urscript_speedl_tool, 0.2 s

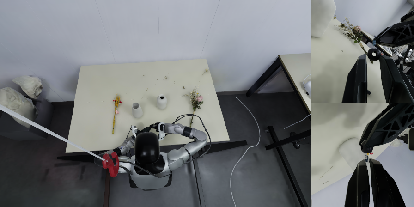R -30 1033 366, -70 63 33, -71 -55 -44, 2. L -47 1056 354, 81 -16 57, 38 -60 -71, 14. Camera 1160, 0 89 46, 100 0 0

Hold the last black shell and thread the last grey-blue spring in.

speedl(in_tool([0.012, 0.001, 0.004, 0.00, 0.00, 0.00]), a=5) # right
rq_move(255) # right
speedl(in_tool([0.000, 0.000, 0.000, 0.00, 0.00, 0.00]), a=5) # left
rq_move(255) # left
